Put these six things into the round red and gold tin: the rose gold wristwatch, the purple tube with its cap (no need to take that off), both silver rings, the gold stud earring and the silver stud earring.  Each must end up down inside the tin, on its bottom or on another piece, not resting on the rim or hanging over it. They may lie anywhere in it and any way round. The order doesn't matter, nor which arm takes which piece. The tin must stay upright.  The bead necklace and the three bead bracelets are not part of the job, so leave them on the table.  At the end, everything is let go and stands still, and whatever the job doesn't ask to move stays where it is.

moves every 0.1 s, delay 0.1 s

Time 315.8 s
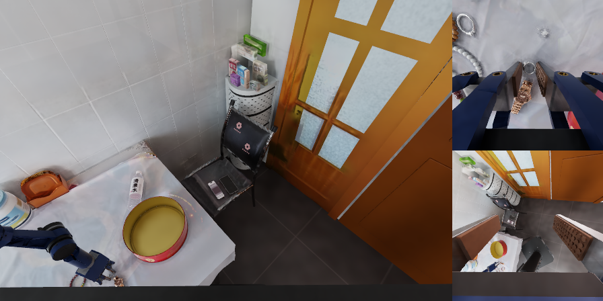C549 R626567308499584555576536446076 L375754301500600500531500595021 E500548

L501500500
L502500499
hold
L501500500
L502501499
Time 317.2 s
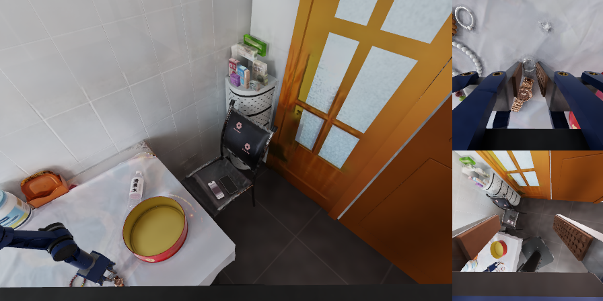C549 R626567308499584555576536446076 L377754300501600500531500595020 E500548

hold
hold
hold
L500500499500500500506
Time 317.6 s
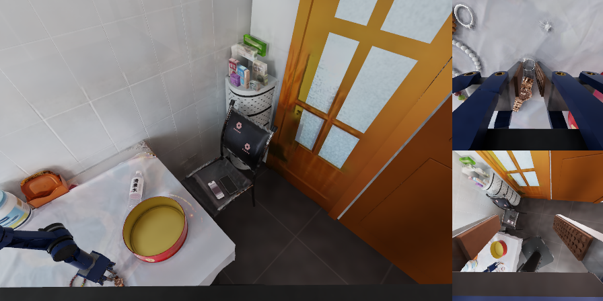C549 R626567308499584555576536446076 L377754300501600500530500595019 E500548

L499491500
L500482500
L504474505
L509469510
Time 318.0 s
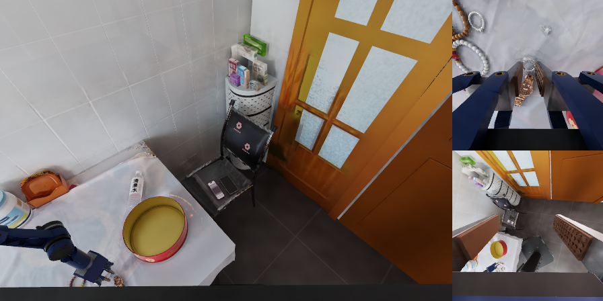C549 R626567308499584555576536446076 L377747300500600499530500595019 E500548

L516467517
L522466522
L526468525
L528469526
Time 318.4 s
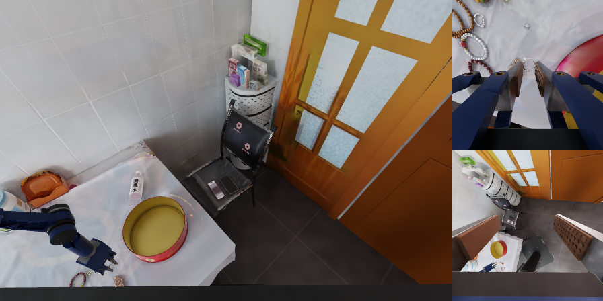C549 R626567308499584555576536446076 L386733308500600500531500595019 E500548

L529470526
L529472526
L526476523
L523480520
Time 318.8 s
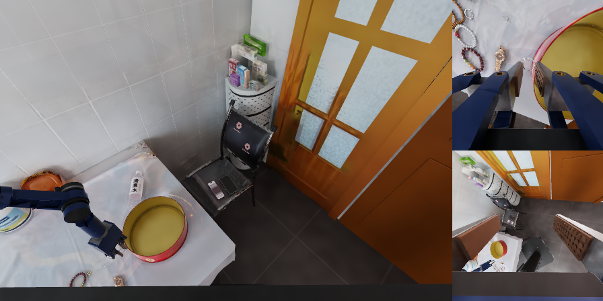C549 R626567308499584555576536446076 L397722318500600500531500595019 E500548

L513489511
L504497504
hold
hold
